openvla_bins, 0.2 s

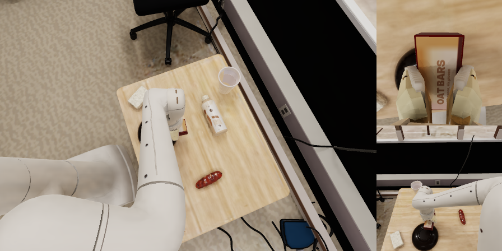R -70 15 817, 0 26 96, 21 94 -26, 69. Camera 911, 0 -26 -97

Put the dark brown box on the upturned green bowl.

89 127 139 129 122 108 49
